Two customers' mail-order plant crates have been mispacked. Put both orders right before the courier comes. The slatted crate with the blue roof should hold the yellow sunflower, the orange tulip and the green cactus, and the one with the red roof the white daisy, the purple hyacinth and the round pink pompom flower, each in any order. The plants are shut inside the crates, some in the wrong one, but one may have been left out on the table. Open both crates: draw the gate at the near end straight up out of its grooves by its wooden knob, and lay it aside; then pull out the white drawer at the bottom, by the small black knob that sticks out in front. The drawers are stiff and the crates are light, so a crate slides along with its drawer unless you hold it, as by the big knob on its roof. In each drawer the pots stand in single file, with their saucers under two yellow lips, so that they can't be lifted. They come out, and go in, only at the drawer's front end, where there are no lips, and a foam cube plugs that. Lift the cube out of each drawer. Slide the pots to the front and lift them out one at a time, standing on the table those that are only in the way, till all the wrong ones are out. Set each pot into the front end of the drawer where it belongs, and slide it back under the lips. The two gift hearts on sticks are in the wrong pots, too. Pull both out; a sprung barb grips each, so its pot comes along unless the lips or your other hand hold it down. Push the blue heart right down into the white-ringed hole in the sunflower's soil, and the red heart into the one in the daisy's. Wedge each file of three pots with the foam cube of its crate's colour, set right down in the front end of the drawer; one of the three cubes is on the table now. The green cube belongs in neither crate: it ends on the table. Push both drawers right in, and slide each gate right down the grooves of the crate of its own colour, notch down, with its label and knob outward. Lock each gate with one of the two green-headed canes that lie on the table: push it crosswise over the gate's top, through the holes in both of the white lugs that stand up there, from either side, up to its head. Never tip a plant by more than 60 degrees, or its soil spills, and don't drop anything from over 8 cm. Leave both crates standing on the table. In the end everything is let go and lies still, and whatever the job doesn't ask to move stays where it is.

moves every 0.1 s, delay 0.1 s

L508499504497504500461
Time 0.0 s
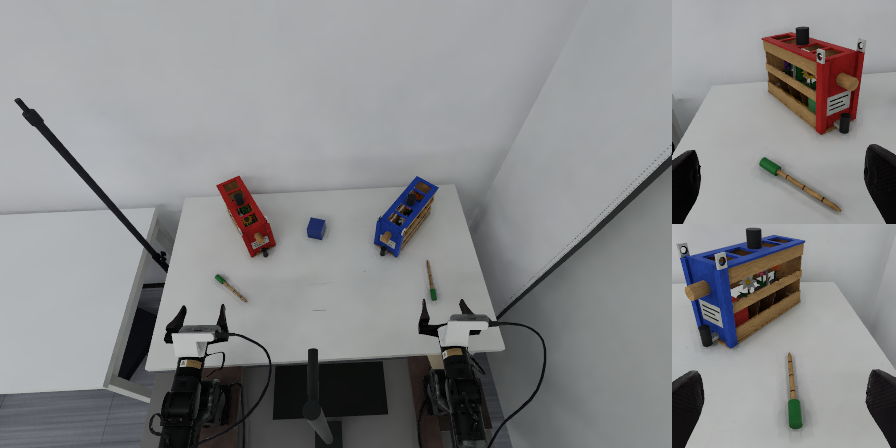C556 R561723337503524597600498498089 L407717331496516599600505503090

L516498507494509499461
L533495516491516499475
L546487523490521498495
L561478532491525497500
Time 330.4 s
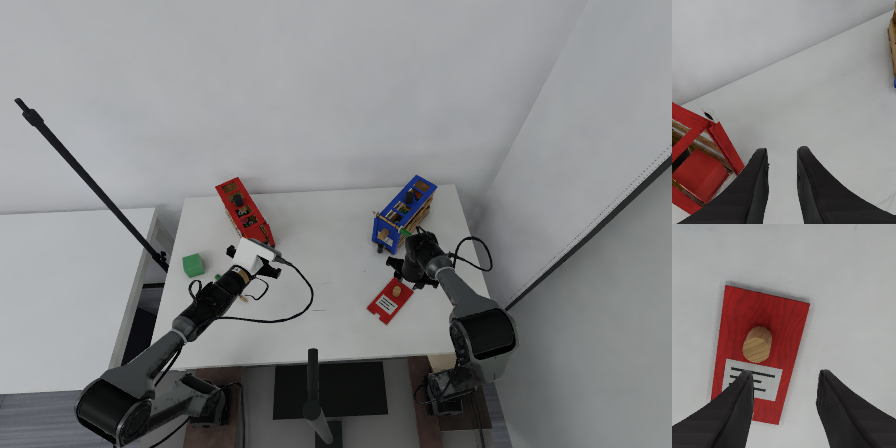C556 R542737356501600504585501447034 L443705368532546583591511459015

R487514506489517507500 L427505469490479502500
R490511500491510505500 L438505471491481501500
R492508495492506504500 L448505473491483501500
R493507492492504503500 L462506481493486501500
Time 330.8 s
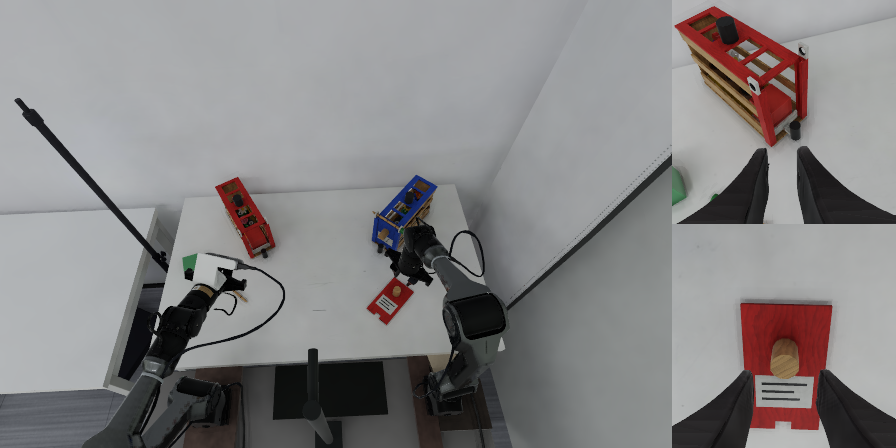C556 R539739360497600500575503434034 L421703355512552584598507482015

R493506492493503503500 L472507488494489501500
R494506491493502503500 L484508498495494501500
R494506491493502503500 L490509504496497502500
R495505492494502502500 L494509507497499503500
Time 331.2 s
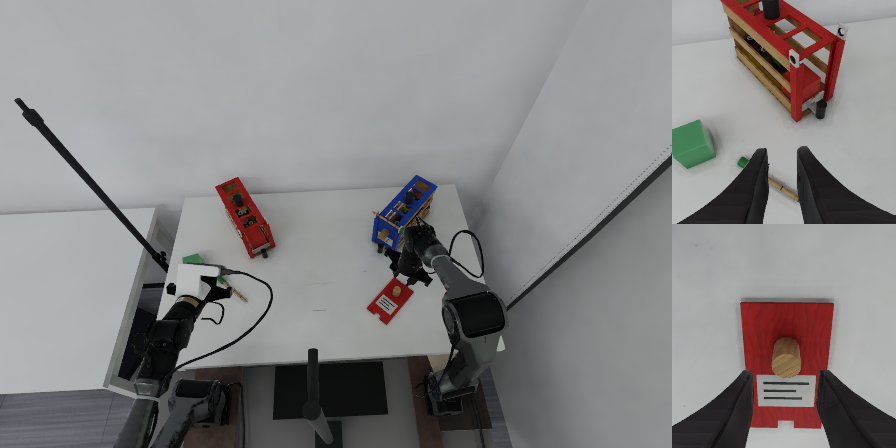C556 R539740360495600498574502433034 L413703348504555583600504492015

R497503494496501501500 L495507508498499503500
R498501497 L496508508497499503500
L496508509497499503500
L496506507498499502500
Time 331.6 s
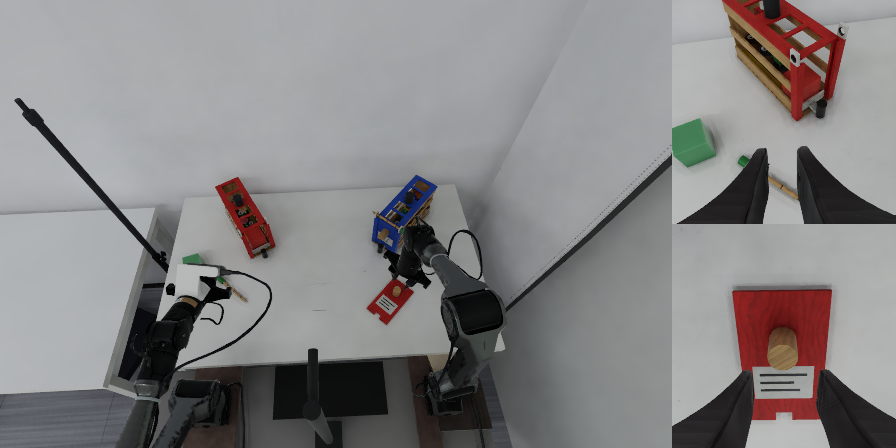C556 R538741358494600494573500432034 L413703348504555583600504492015

L497504506
L498501504
L499500503
hold
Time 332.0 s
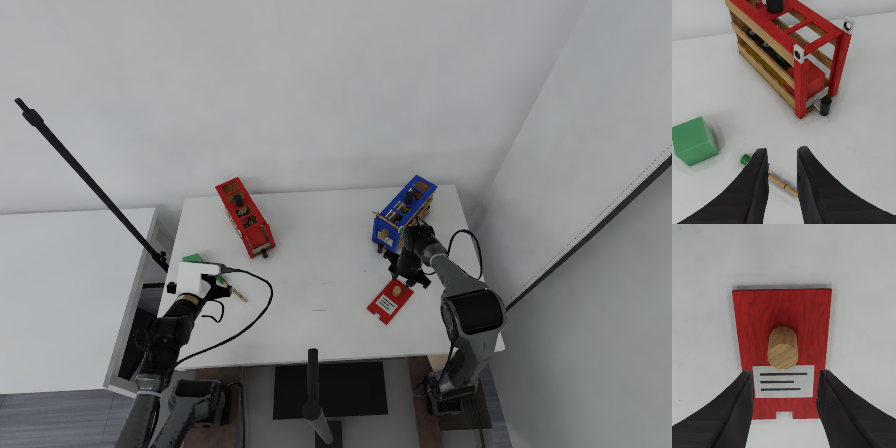C556 R538741358494600494573500432034 L412704349503557582600505493015

hold
hold
hold
R498507499500499500516
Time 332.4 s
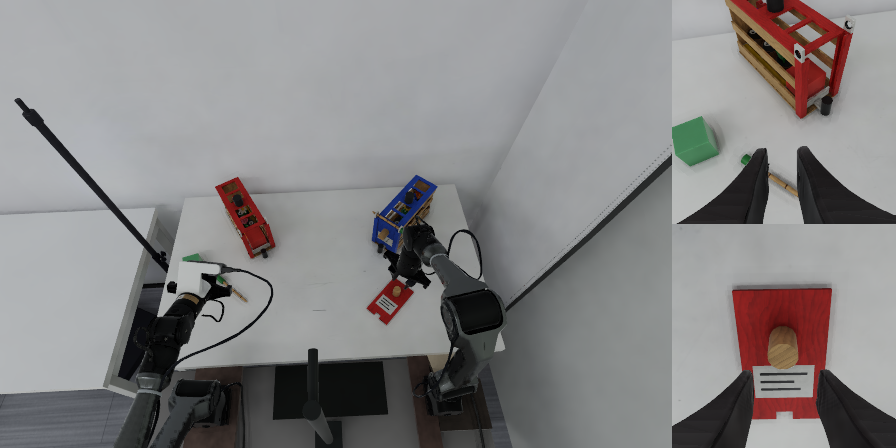C556 R538741358494600494573500432034 L412704349503557582600505493015

R496515498500499500516
R496526497500500500509
R496534498
R497533499
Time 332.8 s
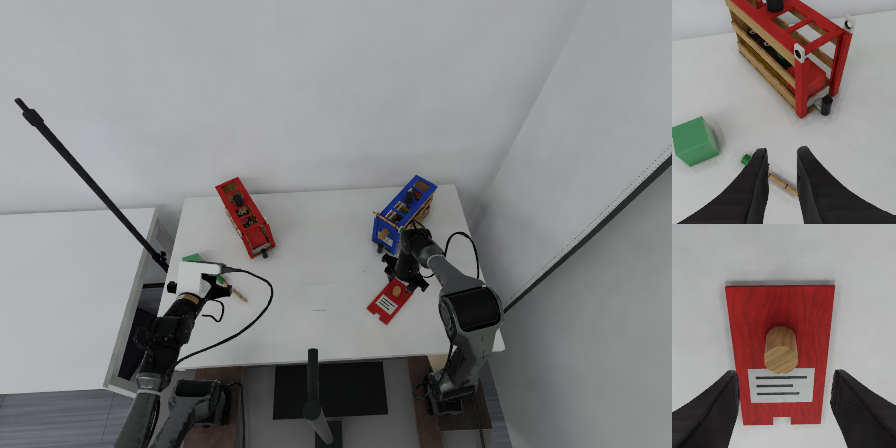C556 R537746357495600492574499433050 L412704349503557582600505493015

R497529500
R498523500
R499519500
R499513500
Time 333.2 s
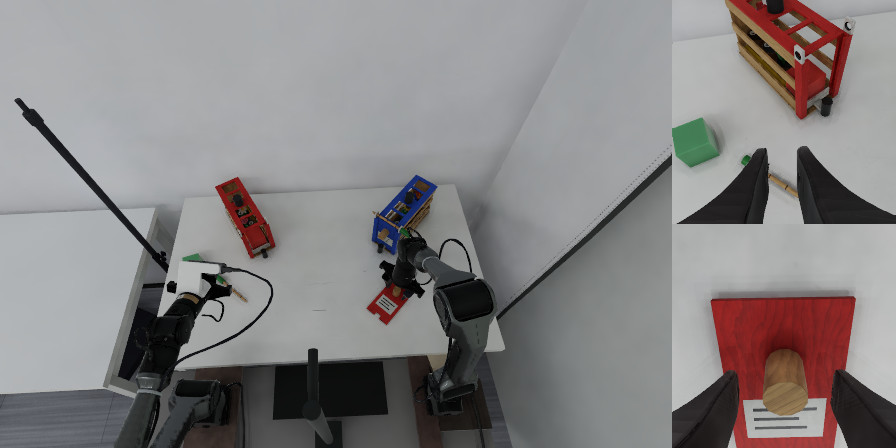C556 R536755357494600493573499432050 L412704349503557582600505493015

R500507500
R500503500
hold
hold
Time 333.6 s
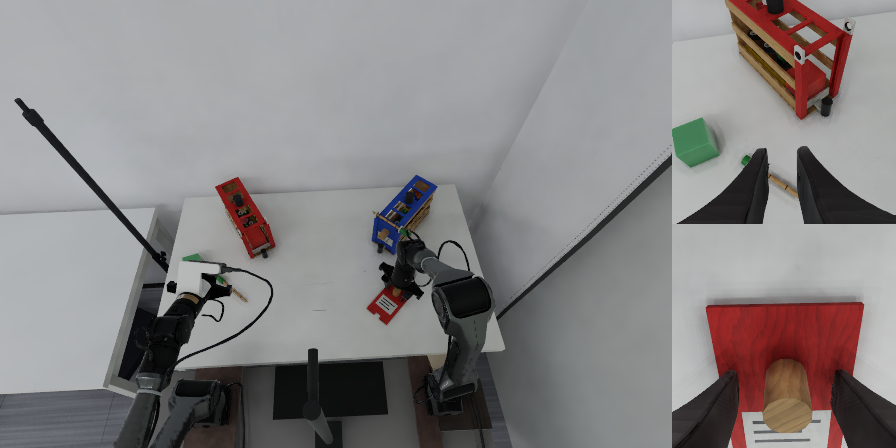C556 R536757357494600493573499432050 L412704349503557582600505493015

hold
hold
hold
hold
hold
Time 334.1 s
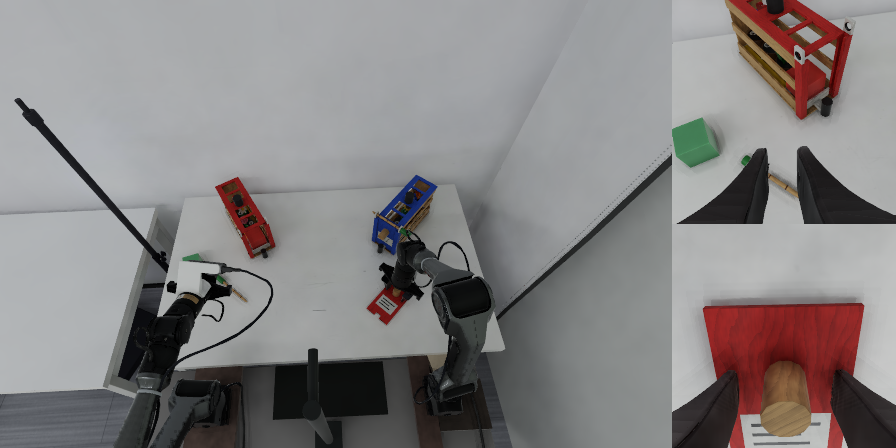C556 R536757357494600493573500432050 L412704349503557582600506493015

hold
R500499500500499500460
R500500500500499500460
R500500500500500500464
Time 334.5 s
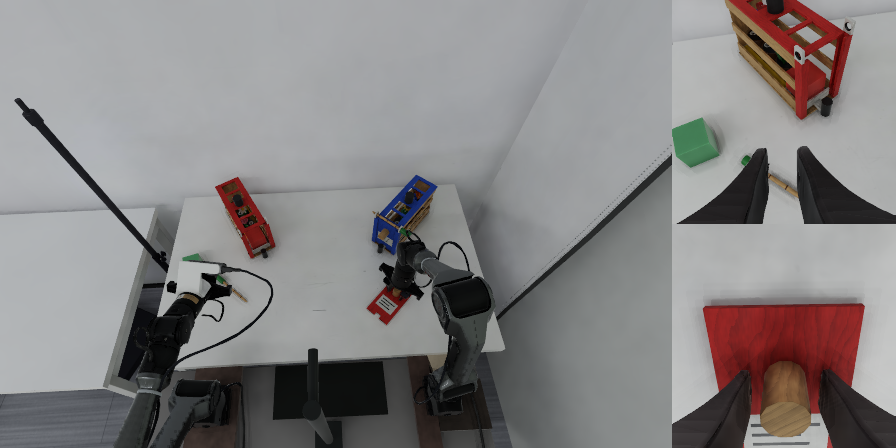C556 R536757357494600494574500432029 L412704349503557582600506493015

R500500500500500500479
R500500500500500500479
R500500500500500500479
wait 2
R500490500 L502499502502501499500
R501481500 L504498504504502498500
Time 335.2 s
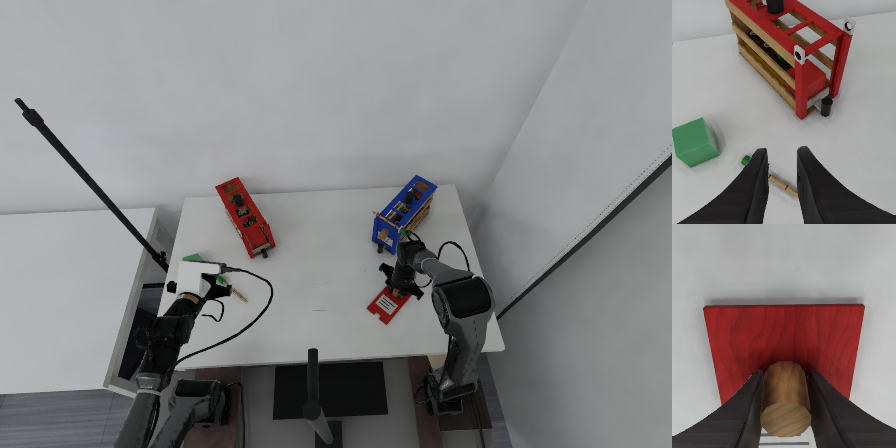C556 R536757357494600493574500432022 L412704350503557582600506493015

R498467500502499501490 L505495508508503497500
R494457501504497502490 L505495511510502496500
R484457501512490506490 L500496511511500496500
R474461500518484510490 L495495511511497496500
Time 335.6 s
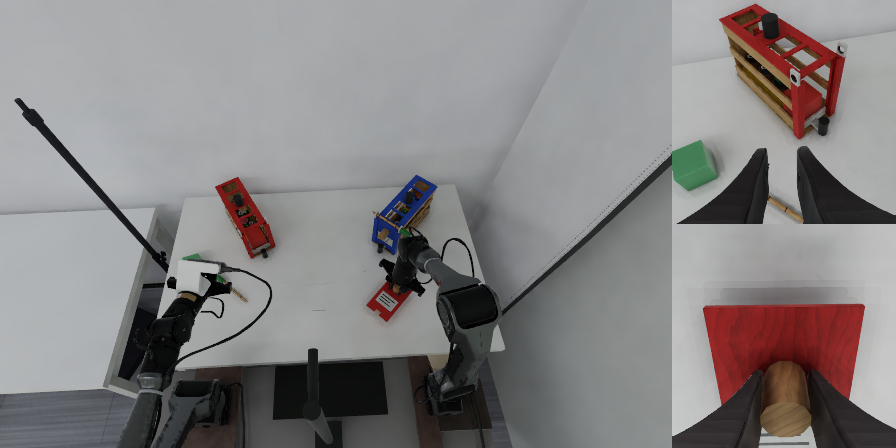C556 R535748357493600496575503434022 L413701352506548587599506490015

R466464500525479512490 L493497508508497497500
R461466502530476513490 L492499506506496497500
R458465510534476512490 L495502503503498497500
R455463517536476512490 L498504501501498497500
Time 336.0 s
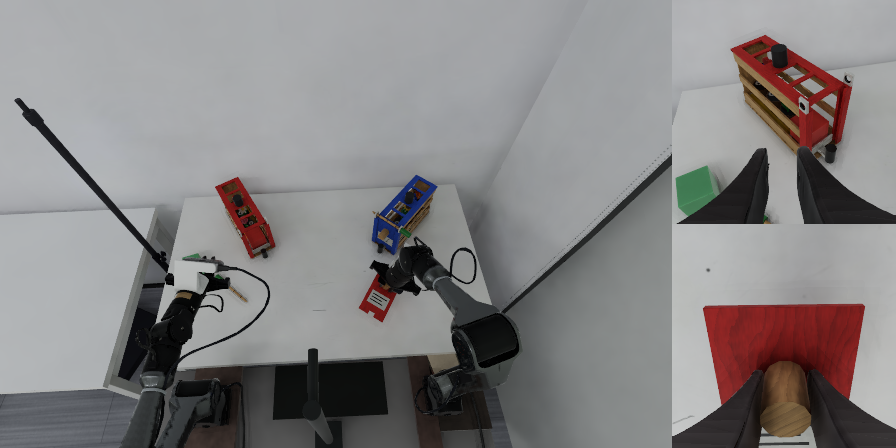C556 R525737354478596516586527458022 L411698355504539592600506493015

R450459528538477510490 L500506499
R445455535539477509490 L500506499498499497500
R441451542540480507490 L501507499498500498500
R439447546541482506490 L501507498
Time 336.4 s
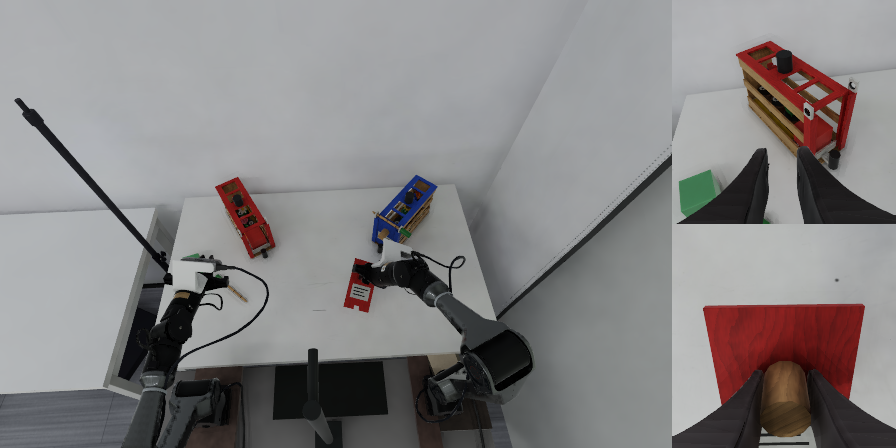C556 R509728358459583538589545497022 L410698356504537593600505494015

R437443548542485505490 L502506498
R438440548543488505490 L501505499
R440437547543492504490 L501502499
R441432547544495503490
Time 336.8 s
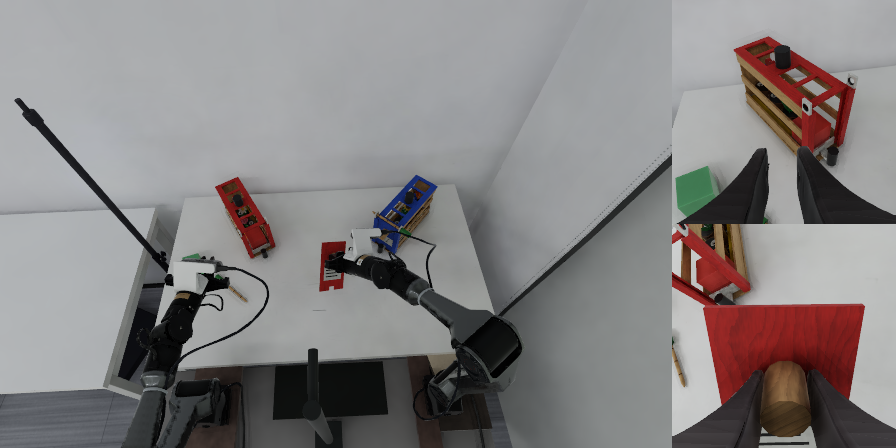C556 R488717368445563555583543534022 L411699356504538592600505494015

R443429547543500503490
R444427547542503503490
R447429549539508504490
R450430550536510504490
